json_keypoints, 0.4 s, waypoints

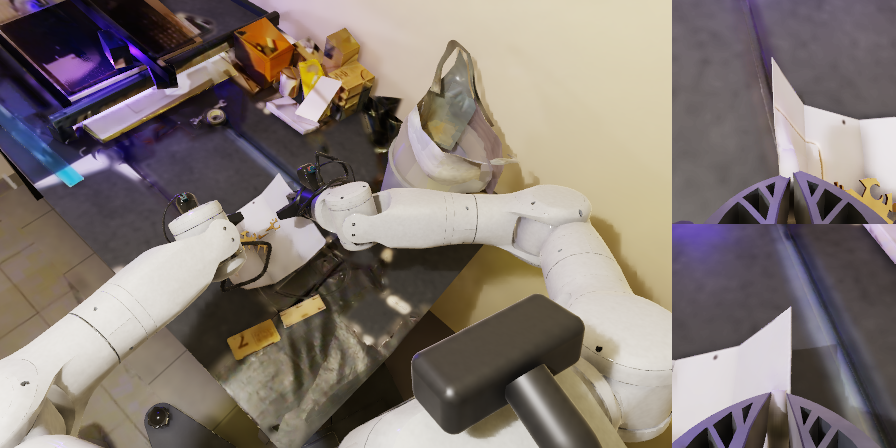R 526 -96 117, 70 7 -71, 13 -99 3, 9. L 509 109 125, 53 -7 -85, 12 -98 15, 9. Camera 68 182 940, 38 -35 -86, -43 -89 17
{"right": {"points": [442.3, -104.4, 202.6, 524.3, -81.8, 116.8, 528.0, -110.2, 117.7]}, "left": {"points": [445.6, 117.3, 226.4, 510.7, 95.0, 127.0, 507.2, 123.3, 122.5]}}

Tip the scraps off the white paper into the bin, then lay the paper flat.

{"right": {"points": [492.1, -146.8, 285.9, 577.2, -127.6, 202.8, 581.0, -147.1, 204.6]}, "left": {"points": [478.9, 55.2, 301.0, 549.5, 22.2, 209.2, 546.2, 40.7, 202.1]}}
